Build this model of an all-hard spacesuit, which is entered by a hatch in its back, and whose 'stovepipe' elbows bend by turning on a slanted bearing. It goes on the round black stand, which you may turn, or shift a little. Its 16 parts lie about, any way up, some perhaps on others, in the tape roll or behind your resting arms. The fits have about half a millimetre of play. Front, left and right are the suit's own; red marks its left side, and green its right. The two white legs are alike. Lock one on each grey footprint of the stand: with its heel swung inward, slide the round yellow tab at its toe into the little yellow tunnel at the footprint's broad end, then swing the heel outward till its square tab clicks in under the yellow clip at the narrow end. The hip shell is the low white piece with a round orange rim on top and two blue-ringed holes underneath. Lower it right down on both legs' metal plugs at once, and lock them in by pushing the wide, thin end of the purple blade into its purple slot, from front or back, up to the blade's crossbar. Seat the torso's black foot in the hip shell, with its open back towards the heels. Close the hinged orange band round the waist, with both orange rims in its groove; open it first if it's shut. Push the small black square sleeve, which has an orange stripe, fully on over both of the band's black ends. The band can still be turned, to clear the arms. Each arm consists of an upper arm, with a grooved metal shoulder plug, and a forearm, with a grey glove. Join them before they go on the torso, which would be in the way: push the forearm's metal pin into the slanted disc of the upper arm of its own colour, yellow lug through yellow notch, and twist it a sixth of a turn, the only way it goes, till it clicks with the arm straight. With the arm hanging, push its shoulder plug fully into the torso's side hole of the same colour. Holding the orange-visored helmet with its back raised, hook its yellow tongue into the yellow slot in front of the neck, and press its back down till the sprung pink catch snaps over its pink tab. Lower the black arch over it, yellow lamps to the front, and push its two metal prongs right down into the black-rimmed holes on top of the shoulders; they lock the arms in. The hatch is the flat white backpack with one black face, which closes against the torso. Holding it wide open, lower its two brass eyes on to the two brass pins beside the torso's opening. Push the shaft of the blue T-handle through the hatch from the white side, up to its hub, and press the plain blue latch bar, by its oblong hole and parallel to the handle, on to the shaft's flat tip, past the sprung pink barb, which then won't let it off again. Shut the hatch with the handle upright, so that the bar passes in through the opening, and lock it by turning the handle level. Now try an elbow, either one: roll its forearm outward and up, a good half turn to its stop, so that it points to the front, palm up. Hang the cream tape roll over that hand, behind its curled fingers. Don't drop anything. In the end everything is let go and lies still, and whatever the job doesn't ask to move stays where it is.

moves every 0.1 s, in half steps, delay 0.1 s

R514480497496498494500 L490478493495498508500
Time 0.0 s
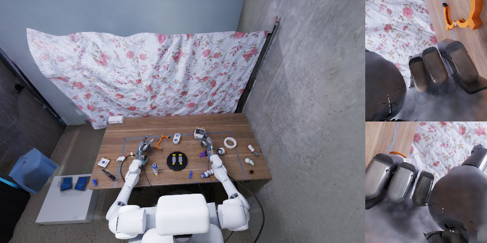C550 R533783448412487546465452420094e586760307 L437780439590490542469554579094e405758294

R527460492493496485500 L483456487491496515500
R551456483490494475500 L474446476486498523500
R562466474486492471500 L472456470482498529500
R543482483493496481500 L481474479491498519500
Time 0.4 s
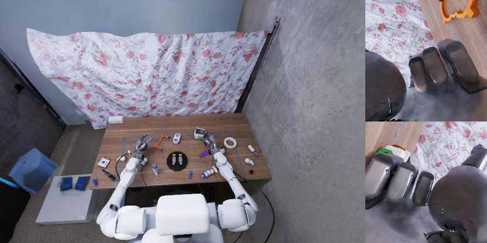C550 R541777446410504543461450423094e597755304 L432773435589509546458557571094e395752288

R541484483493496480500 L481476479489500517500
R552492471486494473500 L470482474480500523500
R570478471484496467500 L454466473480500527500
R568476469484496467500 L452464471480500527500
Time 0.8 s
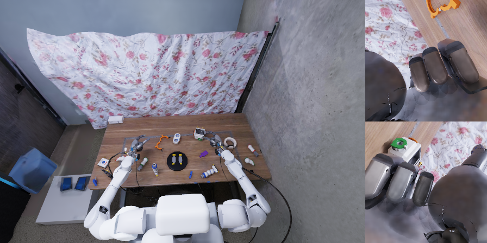C550 R552774441411523539455451426094e609745301 L426769431586526544450558564094e385742284

R542484479491498479500 L469480482489500517500
R542484479491498481500 L467480482489502517500
R550488467486498477500 L454486473479504521500
R546484479491498479500 L459478483487502517500
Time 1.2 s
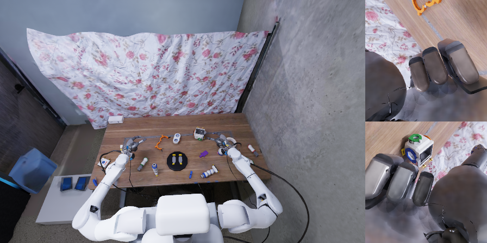C550 R561772436415540535448452429094e618733298 L418767425582543538443559557094e378730282

R544482477491498479500 L457474483489502515500
R552488465486498475500 L450486469481504517500
R548482475489498479500 L449482477485504517500e488468495
R548482475489500481500e511474487 L452482475487504515500e495480492
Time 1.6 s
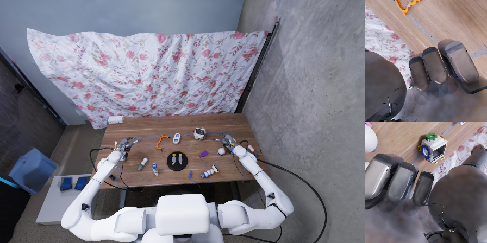C550 R571768431422554530442455432094e623722296 L408763421577556531437557553094e373719282

R554488468487500479500e507482484 L450484465485506513500
R550482471489500481500 L446480466487506517500
R554482472489500479500 L448492462485504517500e495478488
R558486470488500477500e507480490 L459502455483506517500e499494486
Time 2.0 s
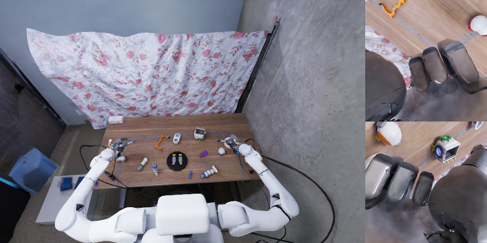C550 R581766425430567524436457436094e625717294 L398761413571568520433556549094e372713280

R554488472487502481500e503492490 L473502458485506513500
R525490484494502494500 L488498477493504508500
R523492486496500494500 L491500479495504508500
R525496482493500491500 L492502475493504508500e503514492
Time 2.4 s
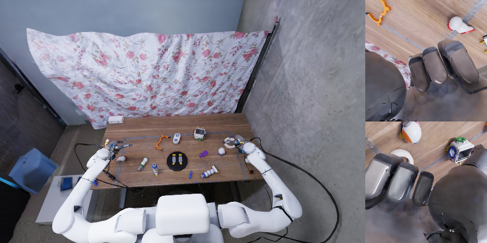C550 R589764420437575520432460439094e626715293 L395761407566574513431554548094e372712278

R527494484493500489500e500506498 L492500477493504508500e502518494
R523494488497500492500e498516498 L499496486496504504500
R511494491498502498500 L497494490
R511494493498500498500 L495500488498502504500
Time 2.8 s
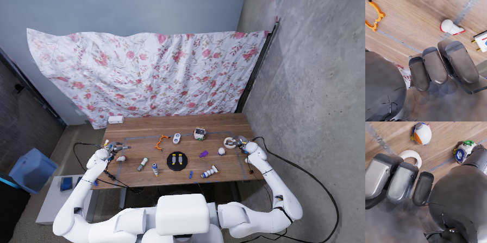C550 R594764418442579518429462441094e626714292 L393761404563577509429553547094e372713277

R513498493496500496500 L497502488498502504500
R515498493496500496500 L497502490498502504500e504518500
R517498493496500496500e496514500 L497500490496502504500e504520500
R515498493e496520500 L505498492
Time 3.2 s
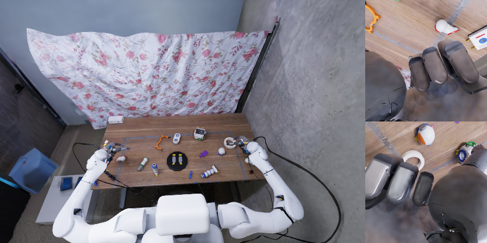C550 R598763416445582516428463441094e626714292 L391762401561579506428552547094e372714276

R498498496 L502496498
hold
hold
hold
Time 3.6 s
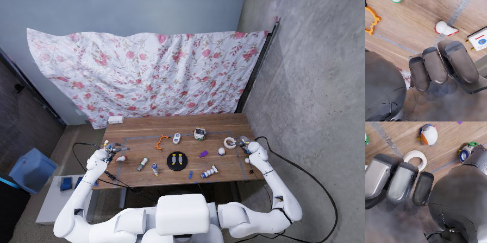C550 R597763416444581516429462441094e626716290 L392762401561579505428552547094e372715276

hold
R498490476498500504500 L509506483494500498500
R493480449495500510500 L518508467489500491500
R494474437495500514500 L523510461487498489500
R496474434495498514500 L521508461487498491500
R498476442497500512500 L520508465489498491500
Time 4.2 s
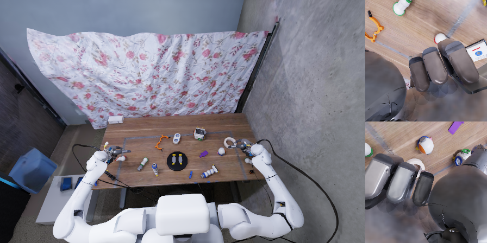C550 R595758404437577512433454442094e626718283 L396764393566575499432560541094e372715274

R498474440497500512500 L518508465489498491500e503514492
R494474435495498514500 L521508461487498489500e502514494
R498474440495500512500 L522506465489498489500
R501484462498502506500 L513502481494500494500
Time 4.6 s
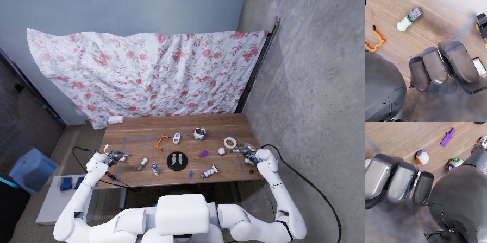C550 R594753392430571508438446443094e625721275 L399765386571570494436568534094e373716273

R500486468500500506500 L507502490
R496486466497498508500
R498486470498500506500
R500488476500500506500
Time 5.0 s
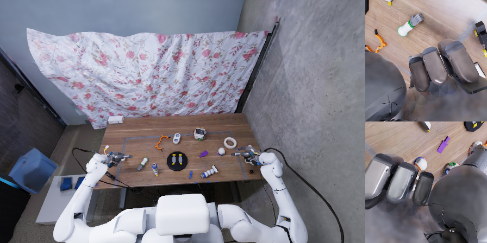C550 R594751385427568507440442444094e624722270 L400766385572569493436569534094e373716272

R499492480
R499494484500500504500
R497494486
R499494486498500504500
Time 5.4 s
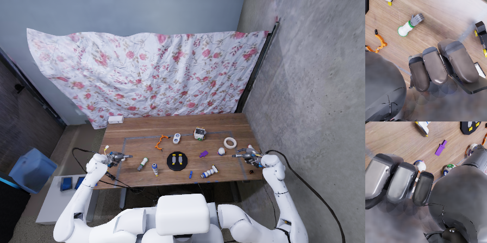C550 R593749382425566507442441444094e624722267 L400766385572569493437569534094e373716272

R499496486
R499496488
R499498492
hold
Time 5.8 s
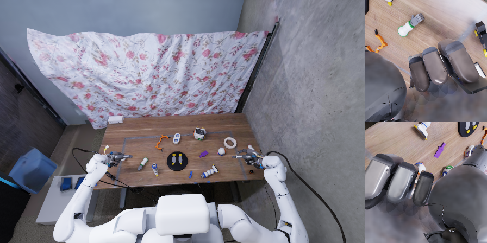C550 R593748380424565507443439445094e624722265 L400766385572569493437569534094e373717272

hold
hold
L518512499512510505500
L538524497521520509500
L551534487523524510500
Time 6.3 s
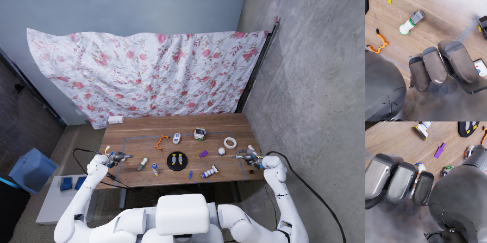C550 R593748379424565507443439445094e624722265 L404767385569572494437564544094e374720268

L551536485525524510500
L553538486525524510494
L555540484525524510494
L559544484523524510482
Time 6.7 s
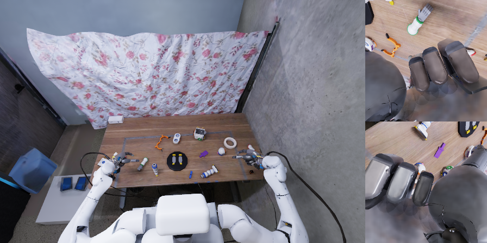C550 R593748379424565507443439445094e624722265 L413773384561579498442546567089e378726258

L559546482523524510484
L559546484523524510478
L559548482523524510484
L555546484523524510490
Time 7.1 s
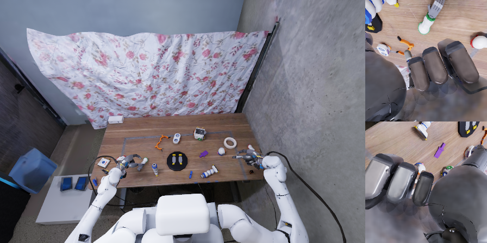C550 R593748379424565507443439445094e624722265 L425780383554584505452526584054e381729251

L553546484521524509500
L551548487521524509500
L547548489521522509500
L531536492514514505500
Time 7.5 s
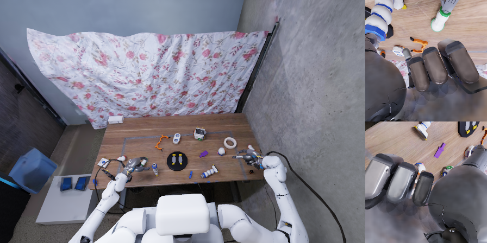C550 R593748379424565507443439445094e624722265 L436788381548587512467506594050e382731250

L520532495506506502500
L514532501504504502500
L516530501
L510524503502504502500
